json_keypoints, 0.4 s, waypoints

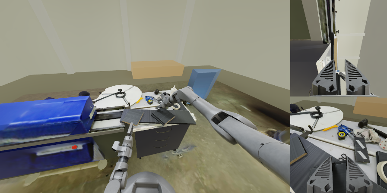R 731 -108 78, 51 30 -80, 51 -86 0, 59. L 502 145 62, 100 -6 0, 0 -1 100, 41. Base. Camera 55 23 682, 82 2 -57, 3 -100 1
{"right": {"points": [669.4, -144.0, 174.5, 710.5, -73.8, 78.0, 750.9, -141.5, 78.1]}, "left": {"points": [382.1, 152.5, 61.1, 501.7, 144.5, 92.0, 502.0, 144.9, 31.3]}, "base": [0.0, 0.0, 0.000]}

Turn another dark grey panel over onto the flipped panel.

{"right": {"points": [646.4, -170.7, 176.3, 690.6, -101.4, 80.3, 728.8, -171.2, 80.4]}, "left": {"points": [384.5, 162.1, 67.1, 504.0, 152.7, 96.2, 504.4, 152.9, 39.5]}, "base": [-0.2, -0.2, 0.000]}
